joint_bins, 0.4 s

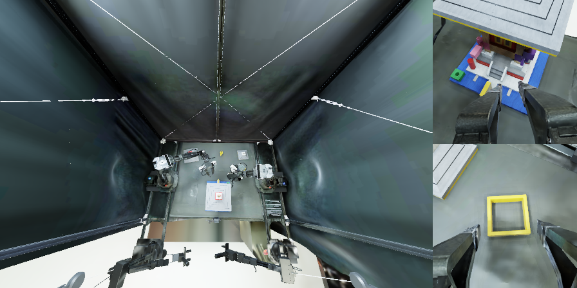R joints -3 21 28 -28 84 157, 112 -240 34, 44 -62 -65, -82 -57 0, 63. L joints 29 14 11 -60 80 110, 24 45 176, -78 -34 -52, -43 90 5, 18. Camera -180 15 1234, 43 -1 -90, 1 -100 1

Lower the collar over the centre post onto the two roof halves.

124 129 136 125 119 130 255 128 128 128 128 128 128 75
